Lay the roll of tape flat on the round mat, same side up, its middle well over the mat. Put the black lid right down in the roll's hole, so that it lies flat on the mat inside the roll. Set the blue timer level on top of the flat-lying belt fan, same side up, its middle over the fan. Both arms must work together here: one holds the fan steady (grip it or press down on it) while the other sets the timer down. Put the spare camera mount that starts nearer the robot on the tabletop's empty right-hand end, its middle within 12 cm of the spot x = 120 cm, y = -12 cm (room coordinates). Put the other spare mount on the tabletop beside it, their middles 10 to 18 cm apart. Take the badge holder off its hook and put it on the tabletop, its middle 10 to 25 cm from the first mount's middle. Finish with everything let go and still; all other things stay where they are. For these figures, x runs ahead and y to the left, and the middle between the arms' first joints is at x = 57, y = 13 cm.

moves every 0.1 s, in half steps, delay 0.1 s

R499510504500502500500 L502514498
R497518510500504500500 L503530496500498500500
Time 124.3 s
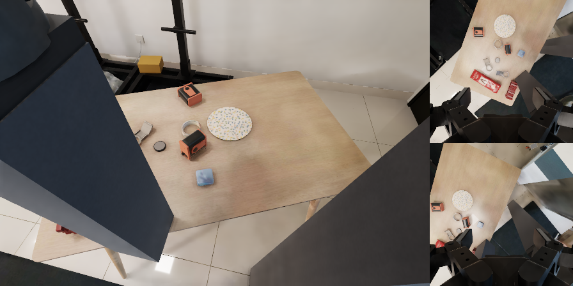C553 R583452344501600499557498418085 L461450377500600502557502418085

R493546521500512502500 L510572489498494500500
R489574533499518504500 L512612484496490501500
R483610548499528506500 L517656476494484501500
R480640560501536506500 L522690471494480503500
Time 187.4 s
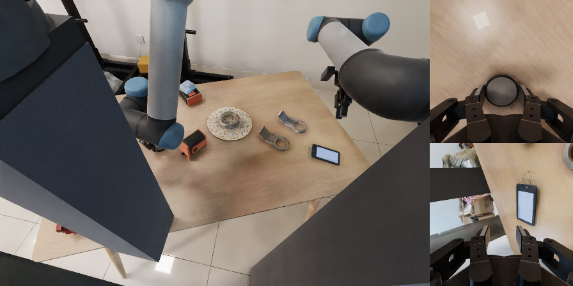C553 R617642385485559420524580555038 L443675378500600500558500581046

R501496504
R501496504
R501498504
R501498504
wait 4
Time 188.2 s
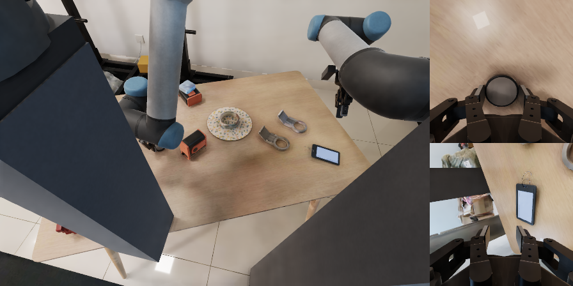C553 R617641385485559421524580555038 L443675378500600500558500581046

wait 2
L500486500
L500472500
L506434503
L511402506
L531380512
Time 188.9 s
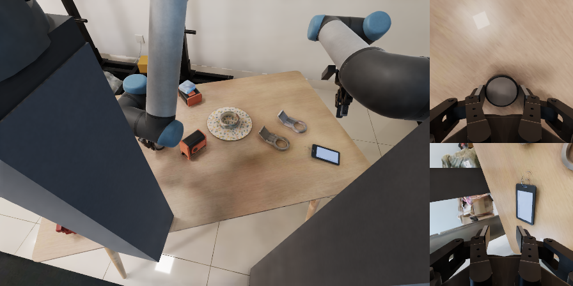C553 R617641385485559421524580555038 L443670378500600500558500581046

L548370521
L576378533
L599390542
L630412556
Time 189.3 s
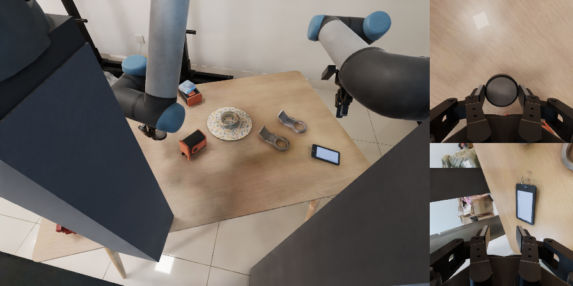C553 R617641385485559421524580555038 L448657381500600500558500581046

L655432565
L677454577
L695472583
L706486589
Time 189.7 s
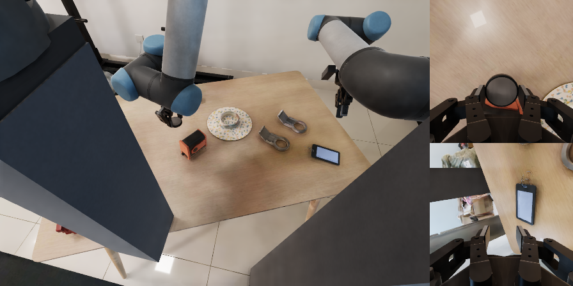C553 R617641385485559421524580555038 L465648388500600500558500581046

L714494592
L716508592
L714518592
L695540583
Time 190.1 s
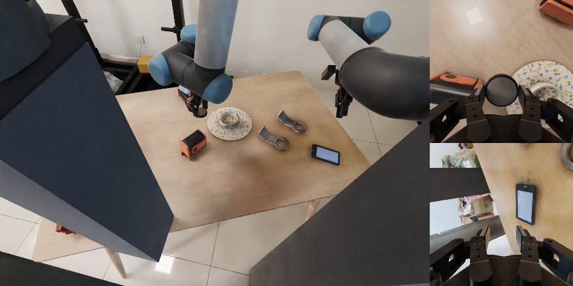C553 R617641385485559421524580555038 L493648401500600500558500581046

L676558574
L634582557
L594602537
L556598520
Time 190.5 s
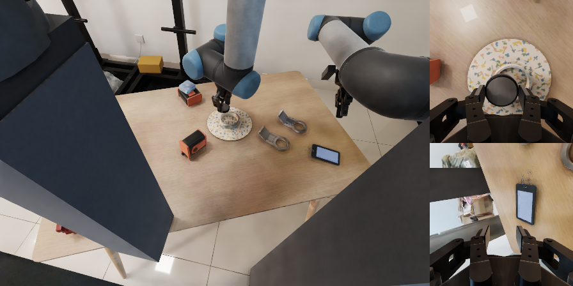C553 R617641385485559421524580555038 L513654410501600500558499581046

L529588508
L512564500
L503542496
L499526494
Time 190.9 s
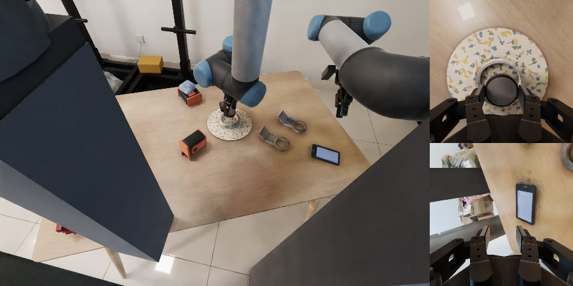C553 R617641385485559421524580555038 L517663412501600500558499581046

L497518494
L497512494
L495510493
L495510493
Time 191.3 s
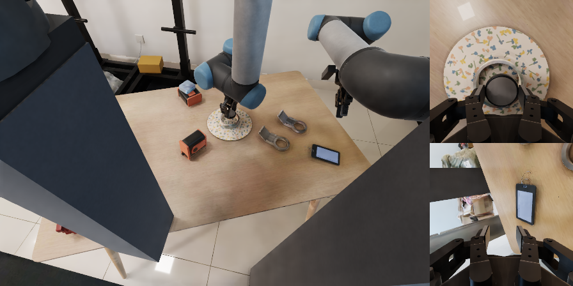C553 R617641385485559421524580555038 L517664412501600500558499581046

L495510493
L495510493
L495508493
L495508493
L495508493
L497506494
L497506494
L497506495
L499504496
L498504498
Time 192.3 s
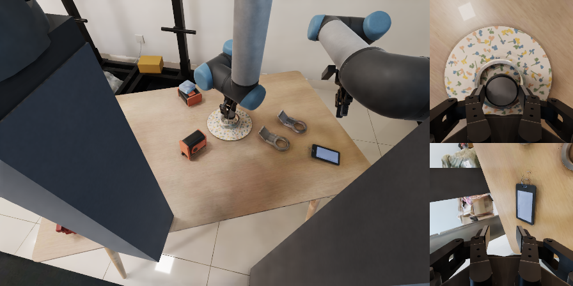C553 R617641385485559421524580555038 L517665411500600500558500581046

L498502498
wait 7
L498510498
L498516498
L500520498
L502524500
L502520500
L502518500
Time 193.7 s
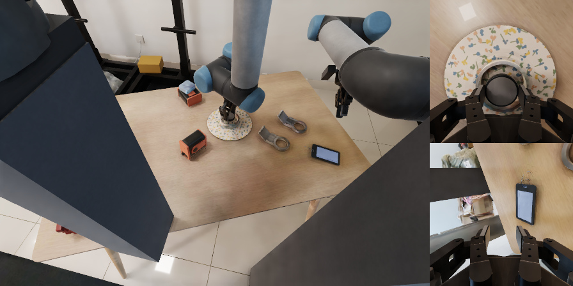C553 R617641385485559421524580555038 L516668410500600500558500581046

L502512500
L502508502
L502504502500500500514
L502502502500500500512
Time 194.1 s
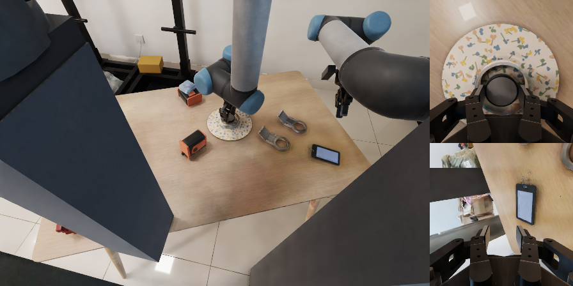C553 R617641385485559421524580555038 L516669410500600500558500581046

L502500502500500500512
L502500502500500500512
L502500502500500500510
hold
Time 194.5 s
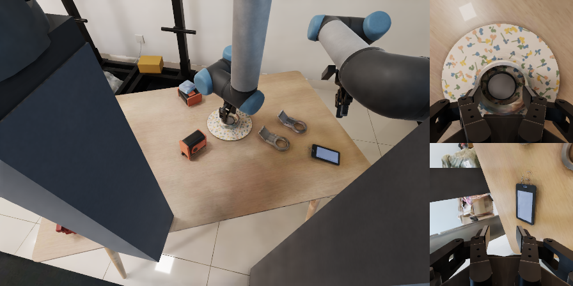C553 R617641385485559421524580555038 L516669410500600500558500581058

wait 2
L502484502
L502470500
L502426500
L506384503
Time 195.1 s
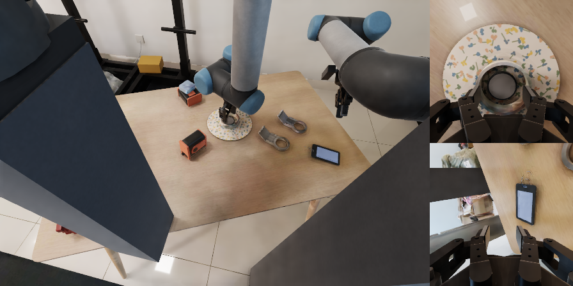C553 R617641385485559421524580555038 L516668410499600499558501581058

L521342495
L534312485
L550314474
L559328466
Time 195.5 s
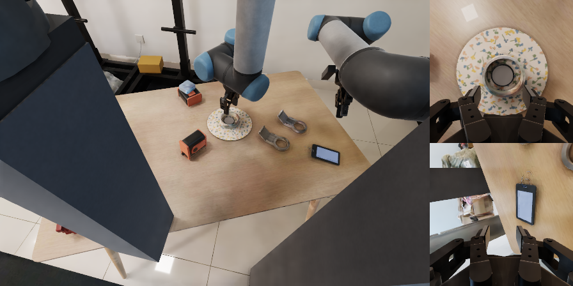C553 R617641385485559421524580555038 L518650409499600499558501581058

L555364467
L548396472
L535430483
L523456491
